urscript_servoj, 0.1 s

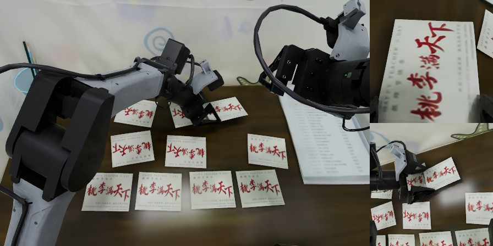R joints -11 67 77 -64 -16 11, 289 -237 279, 60 17 -78, -18 -93 -33, 98. L joints -32 139 104 -26 43 27, 405 -156 34, -7 -77 -64, -93 -19 33, 89. Camera 62 -15 580, 48 -11 -87, -11 -99 6
servoj([-0.1921, 1.1709, 1.3443, -1.1239, -0.2831, 0.1960]) # right
rq_move(0) # right
servoj([-0.5530, 2.4295, 1.8068, -0.4550, 0.7534, 0.4644]) # left
rq_move(23) # left

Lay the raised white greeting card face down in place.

servoj([-0.0879, 1.0999, 1.1499, -0.9230, -0.3253, 0.4978]) # right
servoj([-0.4957, 2.2365, 1.6339, -0.3733, 0.8593, 0.2225]) # left
rq_move(29) # left
